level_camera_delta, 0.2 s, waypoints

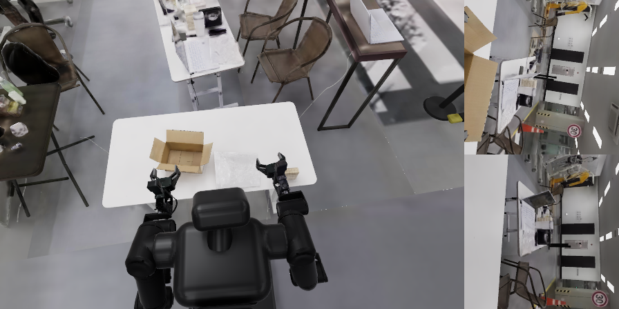R 155 1085 573, -28 14 95, 96 2 28, 107. L -337 1054 498, -9 5 99, 98 -15 10, 98. Camera 1286, -2 88 47, 100 2 0

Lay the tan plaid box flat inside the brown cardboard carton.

R516503496494486488495 L511485497493511488487
